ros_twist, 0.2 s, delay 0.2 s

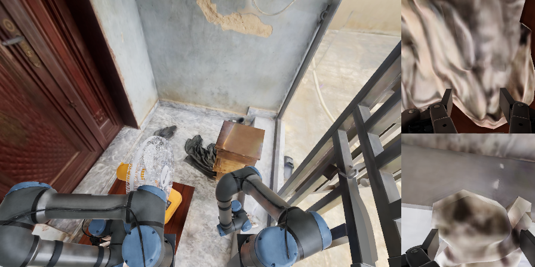R 330 -320 -461, -4 -34 -94, 99 -11 -1, 87. L 127 480 -100, 1 -5 -100, 96 30 0, 56. Camera -103 27 1153, 63 0 -77, 0 -100 0

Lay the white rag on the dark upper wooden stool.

right_twist: {linear: {x: -0.001, y: -0.004, z: -0.007}, angular: {x: 0.00, y: 0.00, z: 0.00}}
right_gripper: {position: 0.087}
left_twist: {linear: {x: -0.003, y: 0.002, z: -0.013}, angular: {x: 0.00, y: 0.00, z: 0.00}}
left_gripper: {position: 0.056}
